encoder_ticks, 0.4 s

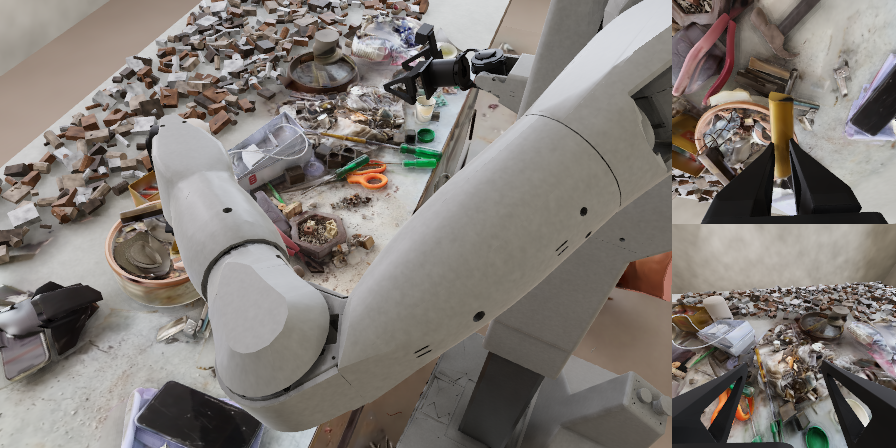R joints 30 -4 -4 125 -5 -27 1, 452 -260 194, 93 -1 -36, -1 -100 1, 89. L joints 49 59 -68 -95 -28 -22 77, 558 315 164, 2 0 -100, -54 84 -1, 17. Camera 52 754 904, 32 -59 -74, -88 -48 0
2386,2003,2004,3473,1994,1741,2057,89,2605,2718,1279,968,1733,1797,2918,17

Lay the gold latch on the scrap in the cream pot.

2386,2003,2004,3473,1994,1741,2057,89,2636,2625,1291,1101,1752,1868,2951,0
